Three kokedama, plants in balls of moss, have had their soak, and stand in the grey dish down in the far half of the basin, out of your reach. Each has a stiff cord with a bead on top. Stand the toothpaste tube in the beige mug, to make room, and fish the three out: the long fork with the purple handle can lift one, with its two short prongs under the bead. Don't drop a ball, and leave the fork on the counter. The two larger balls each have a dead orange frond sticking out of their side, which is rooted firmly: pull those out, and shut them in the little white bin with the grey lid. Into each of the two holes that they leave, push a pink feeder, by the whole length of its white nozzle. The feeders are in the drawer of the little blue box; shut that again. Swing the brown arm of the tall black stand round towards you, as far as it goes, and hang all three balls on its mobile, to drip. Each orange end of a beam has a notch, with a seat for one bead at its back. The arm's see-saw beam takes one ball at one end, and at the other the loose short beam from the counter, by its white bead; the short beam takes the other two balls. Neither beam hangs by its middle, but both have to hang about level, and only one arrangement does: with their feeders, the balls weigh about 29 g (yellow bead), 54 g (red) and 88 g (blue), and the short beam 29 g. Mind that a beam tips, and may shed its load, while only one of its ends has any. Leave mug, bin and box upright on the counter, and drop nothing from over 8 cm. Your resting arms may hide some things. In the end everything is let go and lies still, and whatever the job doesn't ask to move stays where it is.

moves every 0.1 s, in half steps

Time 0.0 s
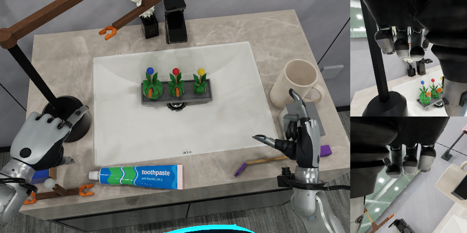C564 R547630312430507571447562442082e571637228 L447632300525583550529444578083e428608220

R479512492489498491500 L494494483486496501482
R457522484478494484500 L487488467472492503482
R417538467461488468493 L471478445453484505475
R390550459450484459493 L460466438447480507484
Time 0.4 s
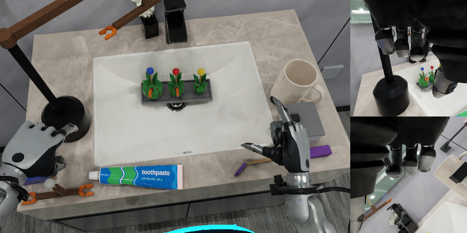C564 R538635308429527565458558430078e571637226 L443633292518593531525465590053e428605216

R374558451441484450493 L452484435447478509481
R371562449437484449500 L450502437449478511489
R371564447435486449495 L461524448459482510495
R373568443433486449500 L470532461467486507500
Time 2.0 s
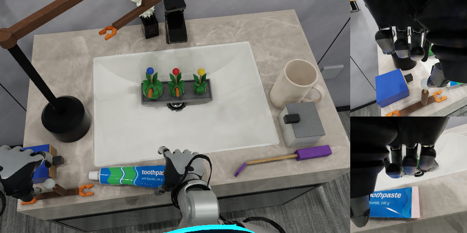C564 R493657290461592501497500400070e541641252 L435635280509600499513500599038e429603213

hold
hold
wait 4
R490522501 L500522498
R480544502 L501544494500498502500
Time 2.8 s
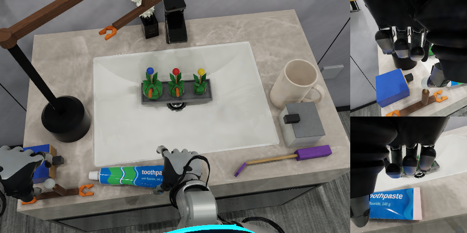C564 R491658291461592503498502400070e540641252 L434637279509600500512499599038e429603213

R482542498e491506485 L501540494e503508494
R488538497 L504534496
R496522500e499504492 L504518500e500500500
R496514498e500500500 L504512500e500500500
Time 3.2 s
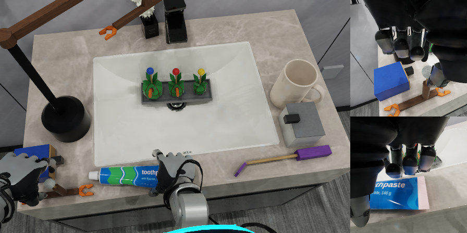C564 R489664291461592502498501400070e539642250 L434642279508600499511500599038e429604212

R496518498 L504516500
R494518497 L504518500
R498516498e500500498 L504514500e500500502
R498510498 L504508500
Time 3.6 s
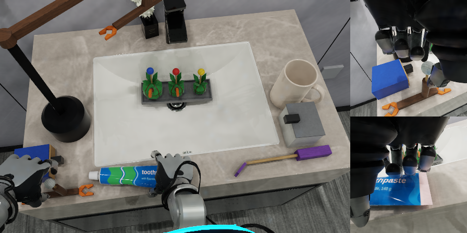C564 R488665291461592502498501400070e539642249 L434644279508600499511500599038e429604212

R500508498 L504504500
R500506498
R500504498
R500504496
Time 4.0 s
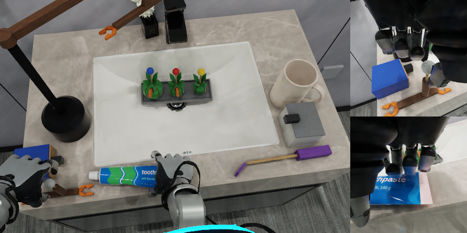C564 R488666291461592502498501400070e539642250 L435645279508600499511500599038e429604212

R500504496498500500460 L504500500500502500471
R500504496498500500460 L502500500500502500471
R500502498498500500477 L502500502500502500490
R500502498498500500482 L502500502500502500493
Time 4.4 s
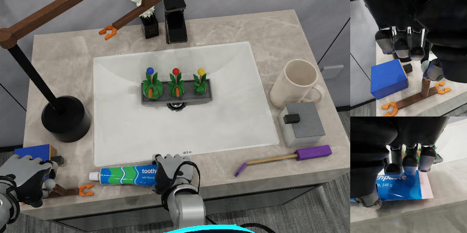C564 R488666291461592502498501400044e539642250 L435645279508600499511500599018e429604212

R500502498500500500482 L500500500500500500493
R500502498500500500482 L498500500500500498493
L496490500
L492480499
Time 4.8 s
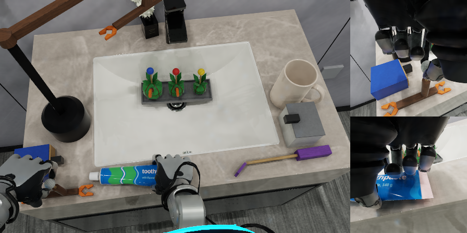C564 R488666291461592502498501400044e539642250 L434644279508600499512500599018e429604212

R509478509 L476480498
R516454520 L464486496
R531442533506500499490 L452494495
R538440540512500501490e528490523 L452496495
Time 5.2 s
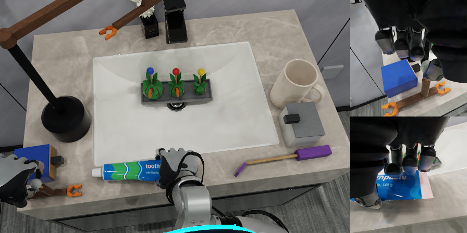C564 R492661293463593500500500400044e542640255 L428643278508600498512501599018e429604212

R565450551517494496490e557494512 L452496495
R582448563525490493490 L454494497
R603442573532486483490 L466500499
R605434575534484481490 L478510500
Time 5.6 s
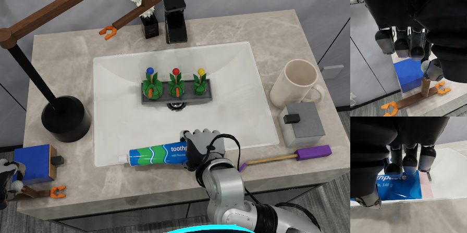C564 R507655302471595508506511401044e555637257 L420643277508600499511500599018e429603214

R603420577536482478490 L490512499
R599408576537480476490 L496510500
R591396574537480470490 L498506500
R587384575538480466490 L500504502
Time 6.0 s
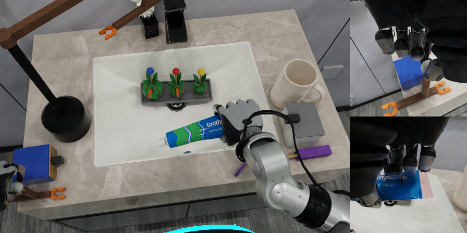C564 R525643314489597522522524406044e571626259 L420644277509600499512500599018e429603214

R579374574536482461490
R581372575535484457490
R581370575533484451490
R583372573532484447490
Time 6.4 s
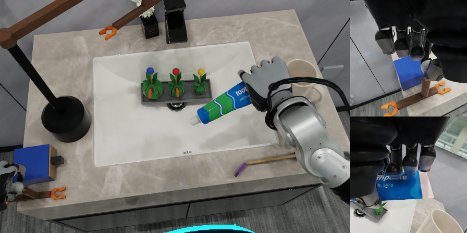C564 R539625326513591538542530414044e578610262 L420645277509600499512500599018e429603214

R585372573528484441490 L502498500502500500522
R589376573524484438490 L500500500502500500522
R597388574521482434490 L500500500502500500514
R607402575515482429490
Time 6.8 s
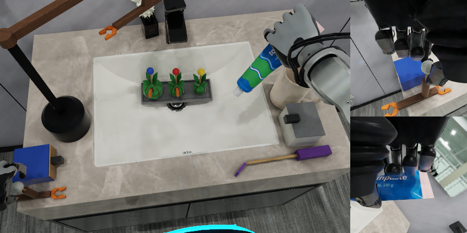C564 R551607338540574554564520426044e577596266 L419645277509600500512499599033e429603214

R613422572511484431490
R616438568507486432490
R597464552501490448490
R584476539500494460490
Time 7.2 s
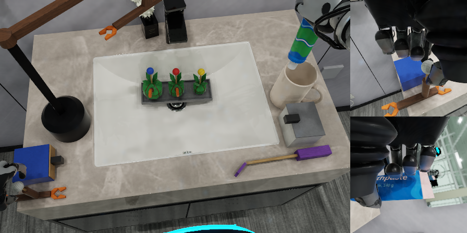C564 R566598350557553562576496435044e570586271 L419645277509600500512499599033e429603214

R556484518500500480490
R533482507503502494490
R514478501506502503490
R502472502508500505490
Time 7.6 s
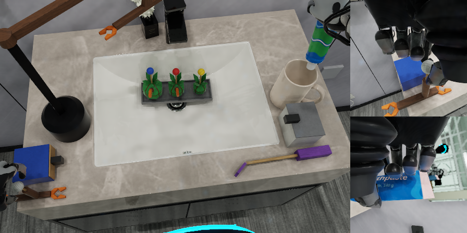C564 R571599352561551561575487435043e568584272 L419645277509600500512499599033e429603214

R502470500510502505490
R502470500510502505490
R500476502507500507490
R498484502506500505490
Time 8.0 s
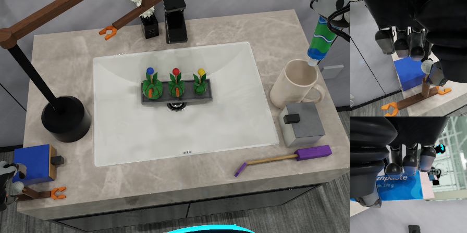C564 R572596352561550562575490434043e568583272 L419645277509600500512499599033e429603214

R500490500
hold
hold
R502504500
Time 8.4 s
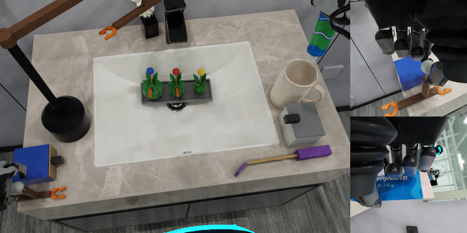C564 R571595352560549563575492434043e568584271 L419645277509600500512499599033e429603214

R502504500
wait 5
R498540498499500506490
R496578496499500510490
R489598491501498508490
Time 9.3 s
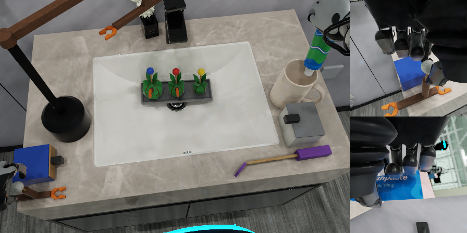C564 R573607351561553559574491433043e572589270 L419645277509600500512499599033e429603214

R479586492507496507490
R481580492510496503490
R485582492510498503490
R488556497510498503490
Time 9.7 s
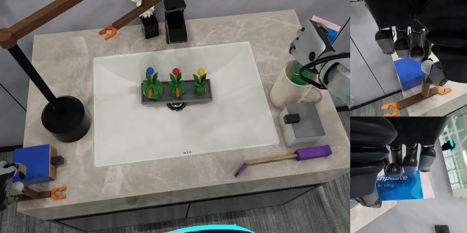C564 R571626348559554560575492434043e577599267 L419645277509600500512499599033e429603214

R492534503508500503490
R493514507506498501490
R500514504
R504506502
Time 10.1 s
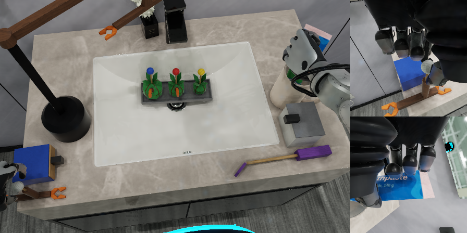C564 R570630348558553562575495434043e577602266 L419645277509600500512499599033e429603214

R504500502
R502496502502500498529
R502496502502500498529
R502496502502500498520
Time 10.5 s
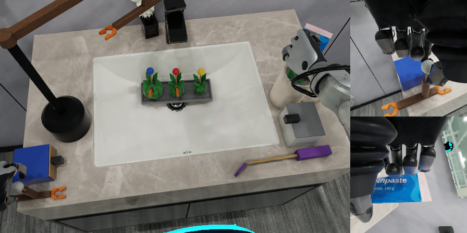C564 R570630348558552562575495434065e577602266 L419645277509600500512499599033e429603214

hold
hold
hold
hold
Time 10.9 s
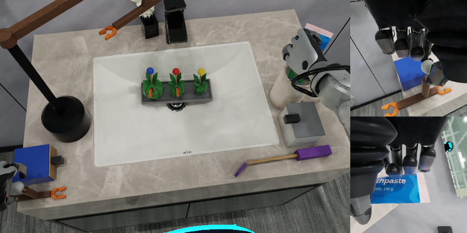C564 R570630349558552563575495434067e577602266 L419645277509600500512499599033e429603214

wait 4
R482498480
R464496458
R453492447499504510500
R455488447498508518500
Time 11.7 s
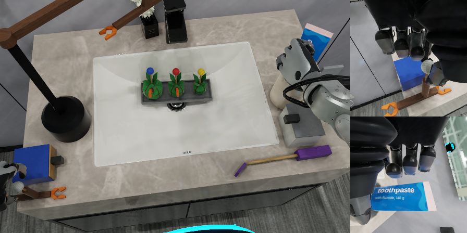C564 R566631342559553561574494433067e580602262 L419645277509600500512499599033e429603214

R461498432490520535491
R463508412483528549491
R455532393478538562484
R450548384475542570489
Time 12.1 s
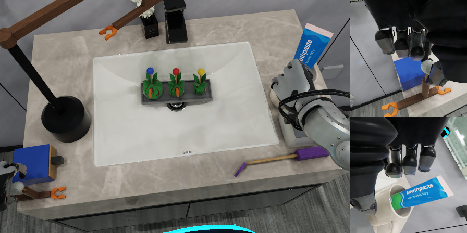C564 R560636326551575543560504420053e584603255 L419645277509600500512499599033e429603214

R449566386473544572484
R455572393473546570489
R459574407473546568489
R460576416473546564494
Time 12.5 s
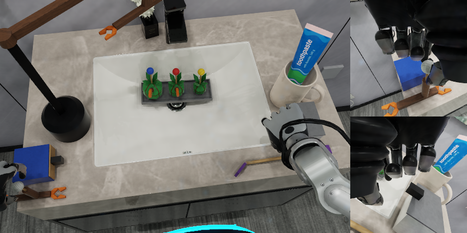C564 R552650307523596516533508406035e586611248 L419645277509600500512499599033e429603214

R472558439477538550500
R479544454480530538500
R491524475488516521500
R493512485495506512500
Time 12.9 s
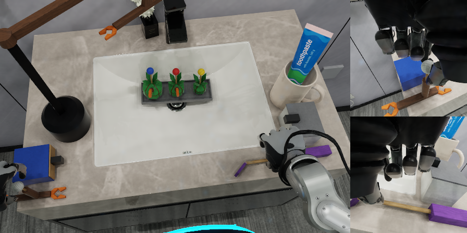C564 R549656300504600504516503401034e585617244 L419645277509600500512499599033e429603214

R497504492
R497504492
R497504492
R497504492
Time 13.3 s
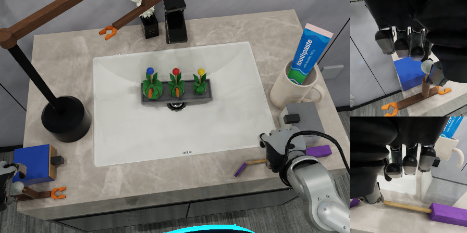C564 R549656300503600504516504401034e585617244 L419645277509600500512499599033e429603214

R497504494
R498502496
R500502496
R500502498
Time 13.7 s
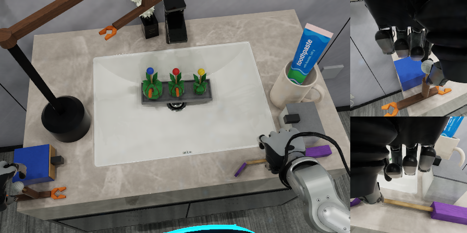C564 R549657300503600504516503401034e585617244 L419645277509600500512499599033e429603214

hold
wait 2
R502522500498500498500 L518482500
R504542500 L536466500
R504548502 L539456508504506496500
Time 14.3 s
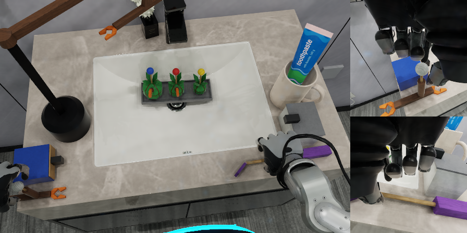C564 R549661299503600503516502401034e584619243 L422642277508600499512500599033e429603213

R504540502 L535456516511512493500
R502526500 L525462529518530486500
R500518500 L524462543526546481500
R498508500 L541464552527560477500
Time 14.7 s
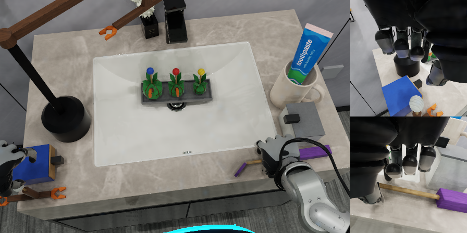C564 R550665300504600503516502401034e584621243 L428634285514598511533485593033e428601220

R498504500 L558472546521566476500
L583486535504562476505
L617516538488564477505
R498500500502500498467 L630522525472558495505
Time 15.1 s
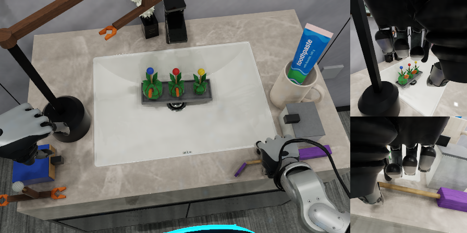C564 R549666300504600503516502401021e583621243 L444629297532594511563470572036e429606238

R498500500502500498467 L637500538477548494500
R500500500500500500492 L643496541473536493500
L651492542469532493500
R501476486 L643494539464522494500
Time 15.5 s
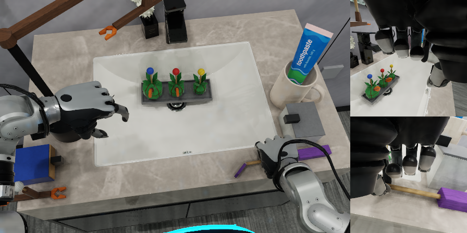C564 R549665299504600503516502401006e584620243 L471628306536593489577477559037e438610256

R505452474 L635494536464518494500
R505434470500498498497 L600498528468508497500
R505428474502494498497 L576496522474506497500
R510426483499482490497 L537494514486502501500
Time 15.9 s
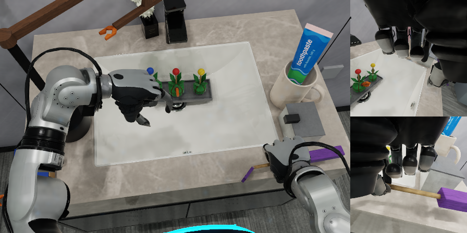C564 R551655294507600503519501402006e587613240 L488629311538588470580485558037e450610267

R513420489498470484497 L517492506
R501420492496452479497 L504490500
R487424489494440481497 L508488499
R465434488495428485497 L508488499
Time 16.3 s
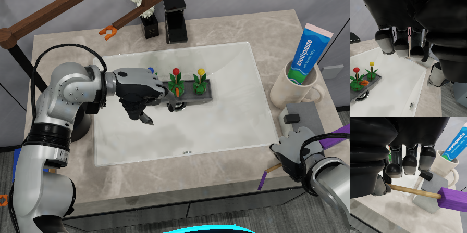C564 R553643292520598502545493411006e589597239 L488629311537587469580487559037e452609268

R453444489497422488497 L508488499
R439462486499416492497 L506490499
R438482480497416492497 L504494500
R435504471496416496497 L502496500
